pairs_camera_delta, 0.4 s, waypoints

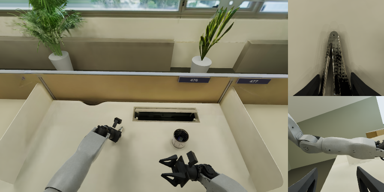R 78 294 581, -93 -26 -25, -8 -50 86, 56. L -181 259 956, 23 29 93, 88 35 -33, 44. Base. Camera 886, 0 -69 -72

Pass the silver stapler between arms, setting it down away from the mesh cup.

R: position x=+0 y=+0 z=+0 rotation rx=+0.0 ry=-0.1 rz=+0.0 grip=-1 | L: position x=+7 y=-7 z=-3 rotation rx=+0.7 ry=+0.6 rz=+0.1 grip=+25 | base forward=+0 left=+0 turn_left=+0.0
